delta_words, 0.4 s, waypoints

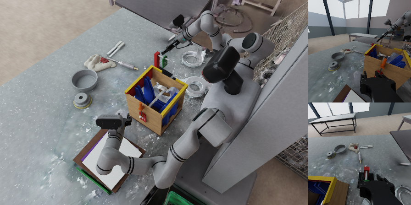R 73 850 944, -55 80 25, 52 10 85, 58. L -143 857 495, 5 52 85, 100 -3 -4, 40. Camera 1090, 0 83 56, 100 0 0

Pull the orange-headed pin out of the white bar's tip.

R right 16 down 11 near 34 cw 8 tipright 11 close 1 L right 43 up 20 away 4 tipaway 8 cw 13 close 1
